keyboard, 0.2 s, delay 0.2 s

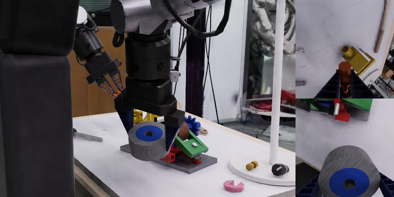R 4 278 885, 4 94 33, 85 14 -50, 90. L -89 275 1348, 55 83 -12, 82 -51 24, 18. Camera 385, 0 21 98, 100 0 0

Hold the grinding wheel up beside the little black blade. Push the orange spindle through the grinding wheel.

R> r6 w2 i2 e1 x41 L> d8 r4 s7 e2 l1 x18
